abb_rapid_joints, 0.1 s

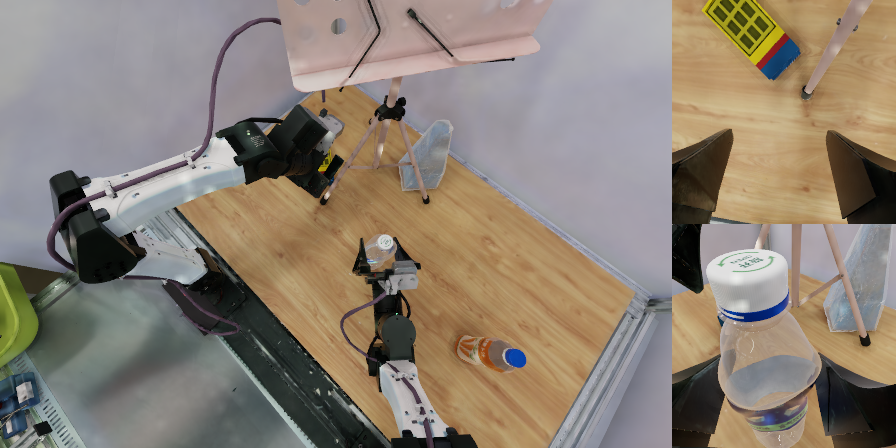R joints 46 107 37 77 1 3, 338 42 154, 70 71 12, 72 -70 -3, 69. L joints -10 85 71 -44 -13 -9, 352 278 160, 55 13 -82, 9 -99 -10, 85. Camera 151 -2 750, 24 23 -94, 69 -73 0
T_ROB_R: MoveAbsJ [46.1,107.3,37.1,76.9,0.5,2.7], vmax, fine, tool0;
T_ROB_R: g_MoveTo 68.8;
T_ROB_L: MoveAbsJ [-10.3,84.6,71.1,-43.7,-13.2,-9.3], vmax, fine, tool0;
T_ROB_L: g_MoveTo 84.9;

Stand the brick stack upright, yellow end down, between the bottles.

T_ROB_R: MoveAbsJ [45.8,110.4,35.4,80.3,0.3,3.8], vmax, fine, tool0;
T_ROB_R: g_MoveTo 28.7;
T_ROB_L: MoveAbsJ [-3.4,92.1,70.9,-37.3,-17.9,-22.2], vmax, fine, tool0;
T_ROB_L: g_MoveTo 86.0;
